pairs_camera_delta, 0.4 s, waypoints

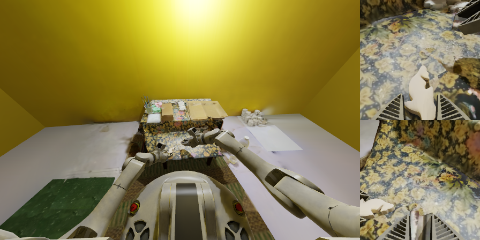R 32 185 848, -54 27 80, 63 -50 60, 28. L -90 271 838, 35 16 92, 87 30 -39, 45. Base. Camera 756, -1 -78 -63

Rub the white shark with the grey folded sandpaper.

R: position x=+88 y=+21 z=+16 rotation rx=-2.0 ry=+4.2 rz=+0.3 grip=-4 | L: position x=+0 y=+0 z=+0 grip=-4 | base forward=+0 left=+0 turn_left=+0.0
